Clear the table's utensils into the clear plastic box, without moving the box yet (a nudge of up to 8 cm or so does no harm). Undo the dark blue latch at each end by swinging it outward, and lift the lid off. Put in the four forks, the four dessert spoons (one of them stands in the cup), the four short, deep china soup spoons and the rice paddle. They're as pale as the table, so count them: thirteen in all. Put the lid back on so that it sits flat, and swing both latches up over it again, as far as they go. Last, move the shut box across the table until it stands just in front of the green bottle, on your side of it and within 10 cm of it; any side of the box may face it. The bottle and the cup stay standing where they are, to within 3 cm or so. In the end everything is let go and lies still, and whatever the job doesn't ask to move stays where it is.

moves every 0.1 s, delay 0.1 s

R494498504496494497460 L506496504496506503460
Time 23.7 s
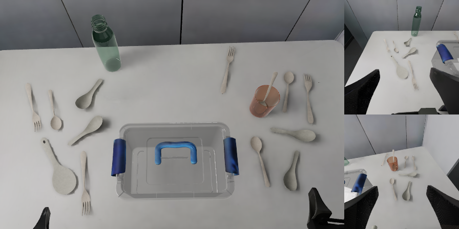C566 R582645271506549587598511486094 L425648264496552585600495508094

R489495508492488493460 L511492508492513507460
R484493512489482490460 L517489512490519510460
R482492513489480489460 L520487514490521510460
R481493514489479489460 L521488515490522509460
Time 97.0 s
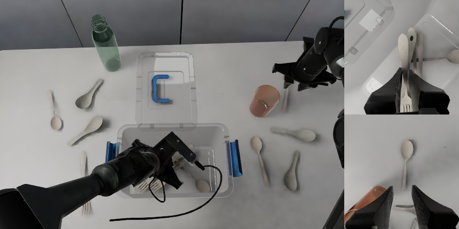C566 R592689356501600506597500477035 L495698301526593527572501430009

R507497504
R506496503
R506495503
R506496503
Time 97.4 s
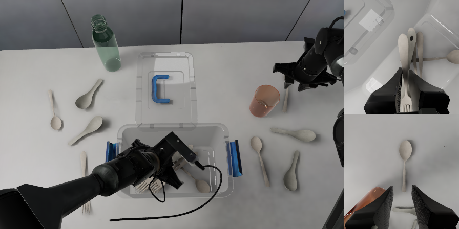C566 R592690356501600506597500475035 L495698301526593527572501430009

R506496503
R505496502
R503497501
R501498501
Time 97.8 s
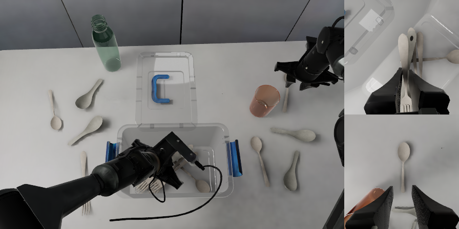C566 R593689356501600507597501474035 L495698301526593527572501430009

hold
hold
hold
hold
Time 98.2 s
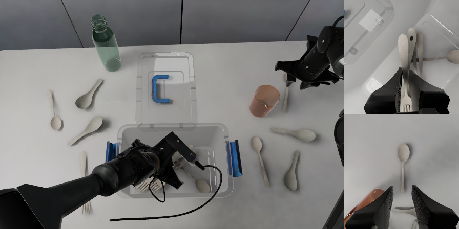C566 R593689357501600507596501474035 L495698301526593527572501430009

R500515499497500500500 L500500500500500500516
R500529499494499500500 L500500500500500500516
R501541499493499500500 L500500500500500500512
R501545499493499500500
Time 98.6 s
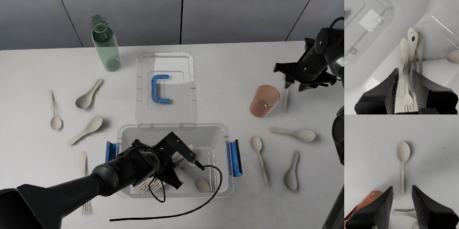C566 R593694357501600504596500474035 L495698301526593527572501430023

R501541501496499500500 L500486500
R501535503 L499471500
R501522503 L498458501
R501512501 L497452502
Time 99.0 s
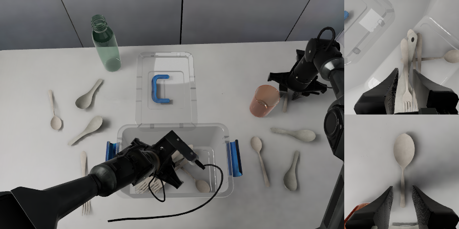C566 R593706356500600498596499474035 L495694301525593527572501430023

R501506499 L495451501
R501505499 L494463501
R501505499 L488465504499497500513
R501505498 L482465508498495500513
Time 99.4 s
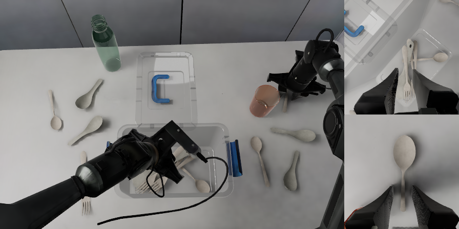C566 R593707357500600499596500474035 L495680302526592528571501430026

R500504498 L478461511498493501506
R500504498 L482468508498495500500
R500504498499499500464 L478473510498493501500
R500504498499499500464 L472476513497490501500
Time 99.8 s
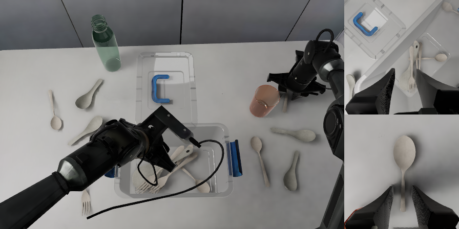C566 R594707357501600500596499474028 L489670306523593528576501435036

R499504498499499500479 L466480518497488501500
R497503498499500501493 L462483520497487501500
R496489498500500501494 L461488520497487501500
R497474498501500500494 L461490520497487501500
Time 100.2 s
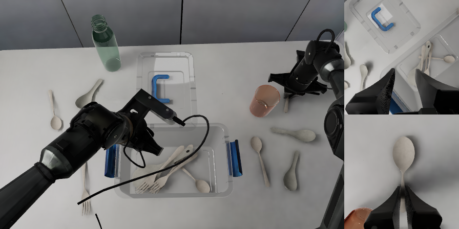C566 R594707357501600500597499474007 L479665312517594529584501445036

R496461496502500500494 L461493520496487501500
R495449498504500500494 L461496521496487501500
R493442498507500500494 L461500520495487501500
R490442497508501500494 L461503520495487501500
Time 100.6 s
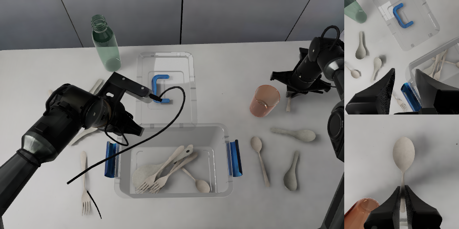C566 R594700355501600501597499474007 L466663320512595528591501459036

R484445493508501500494 L462505519495487500500
R480448489507501500494 L462506519496487500500
R476451486507502500494 L462508519496487500500
R474453484506502501494 L463510519496487500500
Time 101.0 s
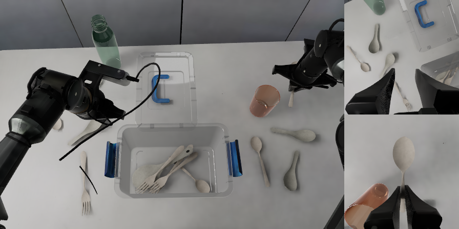C566 R590686353502600507597500475007 L453665327506596526596501473036

R472456482506503501494 L463512519495487500500
R471459481506503501494 L463514518495487500500
R470461479506503501494 L464516518496487499500
R470461479506502501494 L464516517496486499500
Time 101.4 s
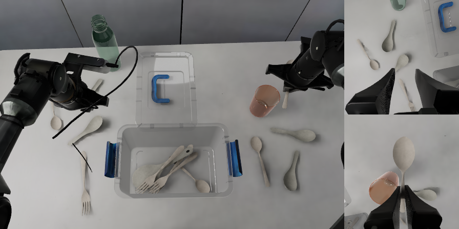C566 R581677347501599512596502473007 L441670334502597523599501487036

R471461479507502501494 L464516518496486499500
R472461479507502501494 L465516519497486499500
R474464481507502501494 L464516519497486499500
R477466483507502501494 L464517518496486499500
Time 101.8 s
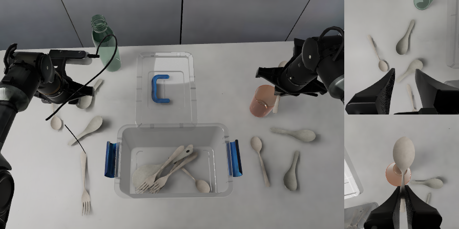C566 R571668340500599516596504472007 L430676340499598519600501502036

R486474489505502501494 L463517518496486499500
R494481494503502501494 L464516517496487499500
R499486497 L475510510497491499500
R500487498 L477509508497492499500
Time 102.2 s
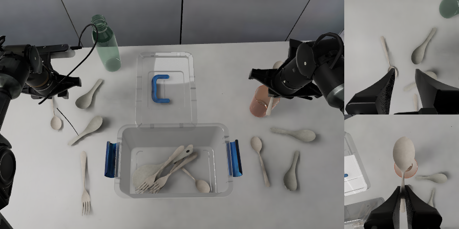C566 R566664337500598519596506471007 L419682346497599516599500516036

R500487498 L479508508497492499500
R500487498 L478508508497491499500
R501488500 L483506505498493499500
R501491501 L486505503498494499500
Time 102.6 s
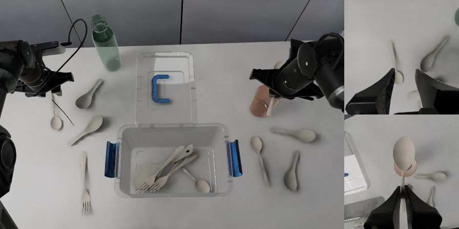C566 R566663336500598519595506471007 L413685350497599513597500524036

R500494502 L487504503498495499500
R500497502 L488503503498496499500
L489502502499496499500
L490502501499496499500
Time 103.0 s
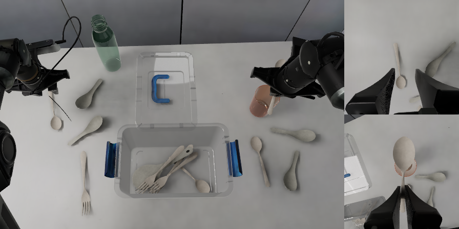C566 R566661336499598521595507471007 L409687352497599513596500528036

L490502501498496499500
L490502501498496499500
L491501501498497499500
L494500499
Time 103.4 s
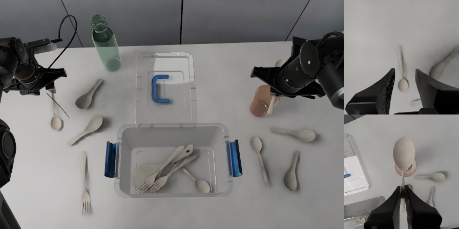C566 R566661336500598521595507471007 L407689353497599512595500531036

L496499498
L497498497
L497498497
L497498498
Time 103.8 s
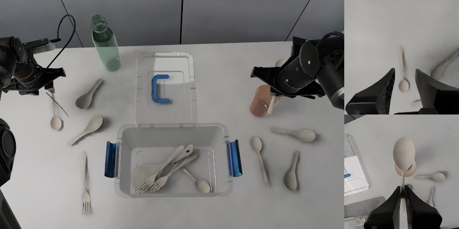C566 R566661336500598521595507471007 L406689354497599511595500531036

L498498498
hold
hold
hold
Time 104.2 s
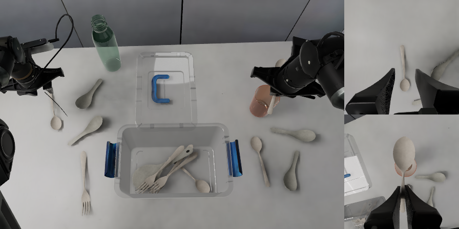C566 R566661336500598521595507471007 L405689353497599511595500532036

hold
R488501491 L500514500
R477502482 L500529500
R468503474499501500494 L500542499
R465504471 L500548501
R466505471499502500494 L500544501
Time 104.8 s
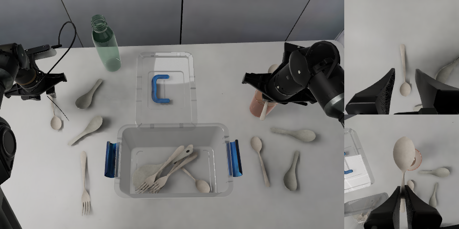C566 R560661331500598521595506470007 L405696352497600509595500532036

R467505471499502500494 L500538502
R467505471498502500494 L501524502
R467505472 L501513502
R467506471498502500494 L501505502
